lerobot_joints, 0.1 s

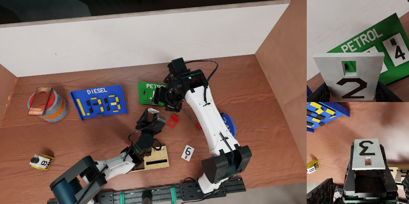R joints 13 102 106 -80 -27 31, 343 -95 251, 11 49 -87, -23 -84 -50, 71. L joints -57 103 42 54 -42 25, 347 -53 170, 97 -24 -10, -26 -83 -50, 43. Camera 49 -50 878, 45 -3 -89, -10 -99 -2
{"right_j1.pos": 13.1, "right_j2.pos": 102.1, "right_j3.pos": 106.2, "right_j4.pos": -80.4, "right_j5.pos": -27.3, "right_j6.pos": 31.1, "right_grip.pos": 74, "left_j1.pos": -57.1, "left_j2.pos": 103.4, "left_j3.pos": 41.6, "left_j4.pos": 54.4, "left_j5.pos": -41.5, "left_j6.pos": 24.6, "left_grip.pos": 45}

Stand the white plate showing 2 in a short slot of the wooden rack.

{"right_j1.pos": 13.2, "right_j2.pos": 103.3, "right_j3.pos": 104.7, "right_j4.pos": -79.9, "right_j5.pos": -28.4, "right_j6.pos": 31.6, "right_grip.pos": 75, "left_j1.pos": -57.1, "left_j2.pos": 103.4, "left_j3.pos": 41.6, "left_j4.pos": 54.4, "left_j5.pos": -41.5, "left_j6.pos": 24.6, "left_grip.pos": 34}
